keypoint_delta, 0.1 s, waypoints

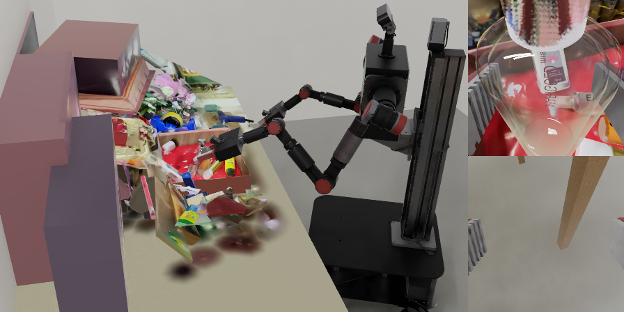R 132 1352 2732, -73 67 15, 19 -1 98, 70. L -118 1076 1932, -90 43 9, 10 -1 100, 52. Base. Camera 1212, 0 49 87, 100 0 0

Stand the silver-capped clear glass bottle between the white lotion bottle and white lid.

R501501500 L500503499497501461505501542 B500500500
